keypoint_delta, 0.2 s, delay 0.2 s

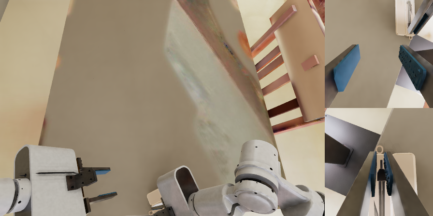R 3 553 -101, -45 87 -21, -41 0 91, 9. L -121 456 -23, 49 87 4, 40 -18 -90, 52. Camera 580, 3 93 36, 100 -3 0

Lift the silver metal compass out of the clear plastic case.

R500502501502500497499500505 L500500500502499496498501504
